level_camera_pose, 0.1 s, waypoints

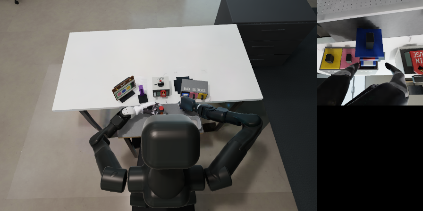R 156 1080 585, 4 73 68, -100 -2 8, 51, tips 0 87 169, 0 154 180, -12 94 122, -29 102 125, -46 106 121. L -1 1043 504, 83 -1 -56, 56 1 83, 22, tips -2 109 157, -2 157 162, 11 110 106, 31 106 108, 49 108 108. Camera 1174, -1 89 46, 100 1 0
R539770396504573568400498508051t500500500i500500500m500500500r500500500l500500500 L500761376583499444556501583022t500500500i500500500m500500500r500500500l500500500

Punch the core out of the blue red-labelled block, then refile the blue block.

R540766388498572570400499497053t500501500 L500760376583499444556501583000i500498500
